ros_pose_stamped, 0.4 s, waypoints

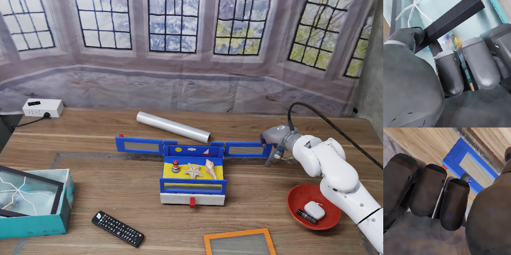R 644 -235 151, 17 -9 -98, -98 2 -17, 54, tips -55 -129 238, -51 -196 238, -17 -140 136, 2 -141 135, 18 -144 125. L 512 583 142, 22 -82 -53, -2 54 -84, 9, tips -54 155 223, -55 173 223, -28 144 137, -6 148 132, 11 152 128. Camera -40 31 918, 72 -2 -69, 0 -100 3
right_pose: {position: {x: 0.6439, y: -0.2354, z: 0.1513}, orientation: {x: -0.693, y: 0.714, z: -0.093, w: 0.029}}
right_gripper: {position: 0.0543}
right_thumb: {thumb_x: -0.0548, thumb_y: -0.1286, thumb_z: 0.2378}
right_index: {index_x: -0.0508, index_y: -0.1960, index_z: 0.2378}
right_middle: {middle_x: -0.0167, middle_y: -0.1401, middle_z: 0.1356}
right_ring: {ring_x: 0.0022, ring_y: -0.1406, ring_z: 0.1347}
right_little: {little_x: 0.0181, little_y: -0.1443, little_z: 0.1247}
left_pose: {position: {x: 0.5125, y: 0.5827, z: 0.1419}, orientation: {x: -0.062, y: 0.874, z: -0.474, w: 0.090}}
left_gripper: {position: 0.0089}
left_thumb: {thumb_x: -0.0539, thumb_y: 0.1549, thumb_z: 0.2232}
left_index: {index_x: -0.0546, index_y: 0.1731, index_z: 0.2234}
left_middle: {middle_x: -0.0276, middle_y: 0.1438, middle_z: 0.1367}
left_ring: {ring_x: -0.0062, ring_y: 0.1477, ring_z: 0.1325}
left_little: {little_x: 0.0114, little_y: 0.1515, little_z: 0.1278}

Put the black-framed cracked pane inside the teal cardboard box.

right_pose: {position: {x: 0.6439, y: -0.2351, z: 0.1510}, orientation: {x: -0.693, y: 0.714, z: -0.092, w: 0.028}}
right_gripper: {position: 0.0567}
right_thumb: {thumb_x: -0.0547, thumb_y: -0.1288, thumb_z: 0.2378}
right_index: {index_x: -0.0507, index_y: -0.1958, index_z: 0.2378}
left_pose: {position: {x: 0.5168, y: 0.5750, z: 0.1184}, orientation: {x: -0.101, y: 0.867, z: -0.483, w: 0.068}}
left_gripper: {position: 0.0000}
left_thumb: {thumb_x: -0.0539, thumb_y: 0.1547, thumb_z: 0.2233}
left_index: {index_x: -0.0545, index_y: 0.1729, index_z: 0.2234}
left_little: {little_x: 0.0113, little_y: 0.1516, little_z: 0.1277}
